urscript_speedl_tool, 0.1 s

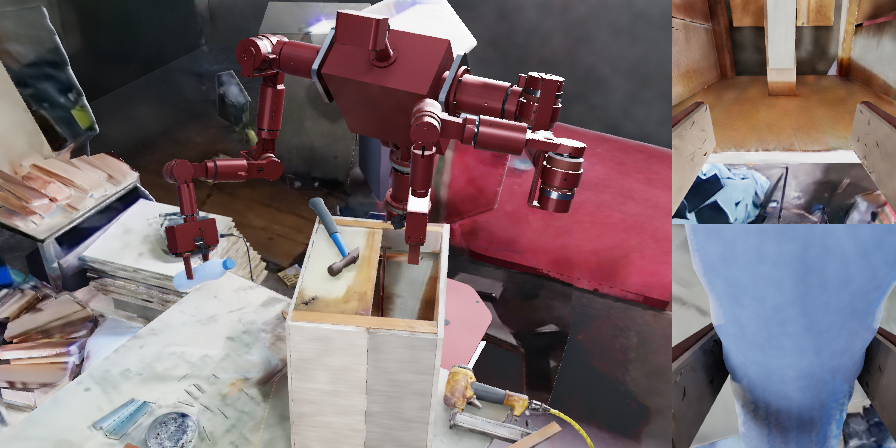R -377 1295 1655, 14 86 -49, -65 -29 -70, 53. L 170 975 1329, -1 100 0, 15 1 99, 64. Camera 1450, 0 56 83, 100 0 0

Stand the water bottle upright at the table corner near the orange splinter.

speedl(in_tool([-0.007, -0.173, 0.072, 0.03, 1.14, 0.63]), a=5) # right
rq_move(213) # right
speedl(in_tool([0.000, 0.000, 0.000, 0.00, 0.00, 0.00]), a=5) # left
rq_move(38) # left
